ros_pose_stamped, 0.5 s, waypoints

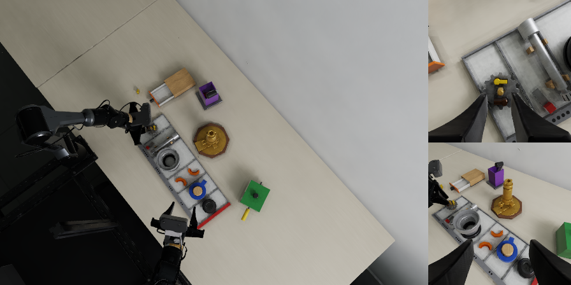R 211 -136 259, 64 52 -57, 63 -78 -1, 62. L 277 217 62, 37 -20 -91, -48 -87 0, 27. Camera 278 -204 1387, 12 16 -98, 79 -61 0
right_pose: {position: {x: 0.2109, y: -0.1355, z: 0.2588}, orientation: {x: -0.835, y: -0.296, z: -0.437, w: 0.158}}
right_gripper: {position: 0.0622}
left_pose: {position: {x: 0.2769, y: 0.2168, z: 0.0624}, orientation: {x: 0.946, y: -0.244, z: 0.207, w: 0.054}}
left_gripper: {position: 0.0271}

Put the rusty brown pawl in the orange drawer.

right_pose: {position: {x: 0.2109, y: -0.1355, z: 0.2588}, orientation: {x: -0.835, y: -0.295, z: -0.436, w: 0.157}}
right_gripper: {position: 0.0625}
left_pose: {position: {x: 0.2757, y: 0.2155, z: 0.0454}, orientation: {x: 0.947, y: -0.244, z: 0.203, w: 0.054}}
left_gripper: {position: 0.0273}
